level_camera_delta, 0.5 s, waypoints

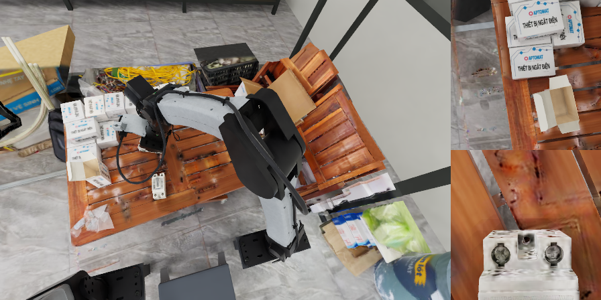R -151 556 283, -34 94 3, 5 -1 100, 31. L -328 278 154, -11 88 47, 97 -1 24, 98. Camera 583, 13 88 45, 99 -15 0

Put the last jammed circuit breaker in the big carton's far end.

R577382542492538513469 L500500500500500500501
